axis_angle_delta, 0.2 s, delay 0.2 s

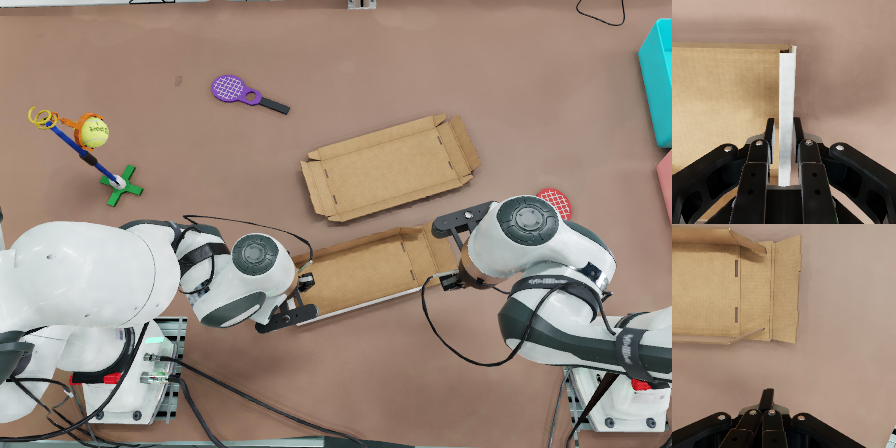R 116 -192 151, 0 0 -100, 30 -95 0, 0. L 117 174 24, 0 -1 -100, -30 96 -1, 20. Camera -65 22 1036, 33 4 -94, 1 -100 -4

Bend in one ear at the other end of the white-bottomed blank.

right rotation: 0.36 0.68 0.65 0.1; gripper: 0.0
left position: 0.1 0.1 -0.2; rotation: 0.68 -0.72 0.11 0.3; gripper: 2.0
